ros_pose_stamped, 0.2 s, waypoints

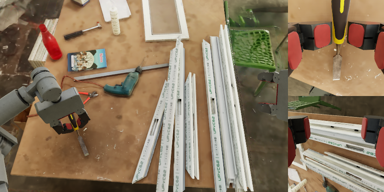R 572 -451 275, 54 0 -84, -84 -1 -54, 106. L 446 405 52, -4 -2 -100, 48 -88 0, 3. Camera 17 27 1205, 48 3 -88, 6 -100 -1
right_pose: {position: {x: 0.5716, y: -0.4505, z: 0.2748}, orientation: {x: -0.683, y: 0.674, z: -0.198, w: 0.199}}
right_gripper: {position: 0.1060}
left_pose: {position: {x: 0.4455, y: 0.4049, z: 0.0521}, orientation: {x: 0.969, y: 0.247, z: -0.019, w: 0.005}}
left_gripper: {position: 0.0028}

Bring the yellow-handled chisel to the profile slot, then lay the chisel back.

right_pose: {position: {x: 0.5707, y: -0.4487, z: 0.2725}, orientation: {x: -0.685, y: 0.672, z: -0.198, w: 0.201}}
left_pose: {position: {x: 0.4434, y: 0.4056, z: 0.0385}, orientation: {x: 0.969, y: 0.247, z: -0.020, w: 0.004}}
left_gripper: {position: 0.0000}
